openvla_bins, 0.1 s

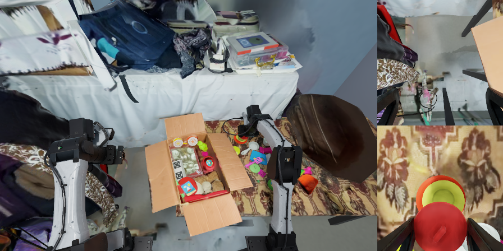R 334 52 1013, -2 32 95, 100 -4 3, 58. L -312 122 670, 1 24 97, 100 -1 0, 98. Camera 882, 0 -65 -76

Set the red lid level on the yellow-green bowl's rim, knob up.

128 129 132 127 128 128 132 128 128 128 128 128 128 255
